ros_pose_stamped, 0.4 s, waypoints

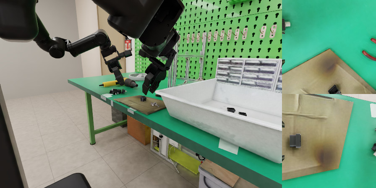R 472 -121 67, -3 45 -89, 100 7 0, 41. L 458 112 74, 16 -46 -87, -62 -73 28, 39. Camera -11 -660 255, 60 75 -27, 78 -63 0
right_pose: {position: {x: 0.4724, y: -0.1208, z: 0.0674}, orientation: {x: -0.663, y: -0.712, z: -0.157, w: 0.168}}
right_gripper: {position: 0.0413}
left_pose: {position: {x: 0.4581, y: 0.1119, z: 0.0739}, orientation: {x: 0.918, y: -0.306, z: 0.153, w: 0.202}}
left_gripper: {position: 0.0392}

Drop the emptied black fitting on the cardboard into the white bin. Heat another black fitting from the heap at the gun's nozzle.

right_pose: {position: {x: 0.4723, y: -0.1209, z: 0.0674}, orientation: {x: -0.662, y: -0.713, z: -0.156, w: 0.168}}
right_gripper: {position: 0.0420}
left_pose: {position: {x: 0.4615, y: 0.1380, z: 0.0715}, orientation: {x: 0.965, y: -0.255, z: 0.029, w: 0.049}}
left_gripper: {position: 0.0401}
